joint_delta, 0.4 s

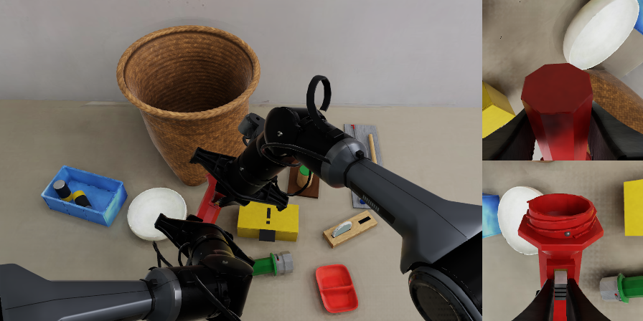R joints 35 114 -90 26 52 33, 358 13 161, 13 47 -87, -21 -85 -49, 8. L joints -62 110 -66 60 57 108, 319 49 114, 70 24 -68, 20 84 50, 34. Camera -15 -27 723, 63 1 -78, 2 -100 0

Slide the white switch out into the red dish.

R527472557499462512497 L500500500499500499466
